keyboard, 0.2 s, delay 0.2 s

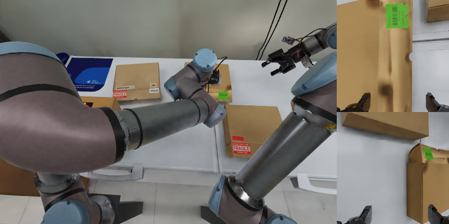R 504 602 596, -59 80 6, -80 -59 8, 88. L 129 643 492, 5 95 31, -9 31 -95, 88. Camera 750, -2 87 50, 100 2 0

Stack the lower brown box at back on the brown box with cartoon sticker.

R> a50 f5 w10 L> a21 f4 w44 k5 l3
